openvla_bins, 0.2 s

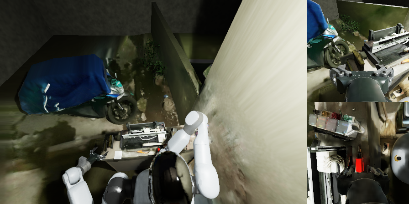R 69 456 1167, -5 24 97, 5 97 -24, 38. L -430 403 1058, 28 -25 93, 94 29 -20, 102. Camera 1226, 3 -62 -79

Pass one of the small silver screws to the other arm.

135 120 113 126 126 123 89 128 128 128 128 128 128 255
